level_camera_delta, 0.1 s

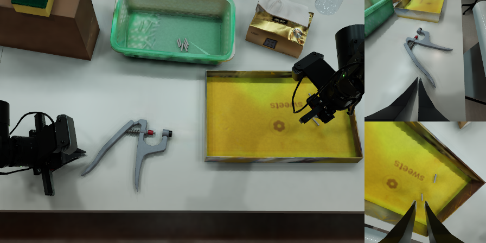R 304 797 362, -5 100 8, 82 -1 57, 17. L -196 815 271, 74 64 19, 23 1 -97, 0. Camera 850, 2 92 39, 100 -2 0

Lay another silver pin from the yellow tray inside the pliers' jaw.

R499518503500499500495 L500500500
